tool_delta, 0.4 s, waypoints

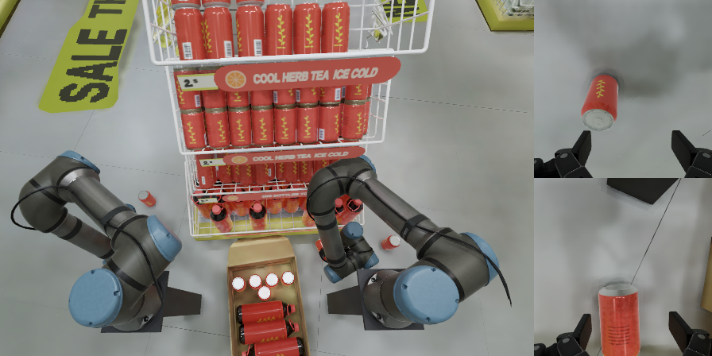R 321 1461 258, -14 98 -17, -93 -19 -32, 87. L -699 1383 314, -40 90 -16, 35 -1 -94, 88. Camera 1564, 0 91 42, 100 0 0

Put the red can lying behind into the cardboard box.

R499500500500500500501 L471450546493544455500
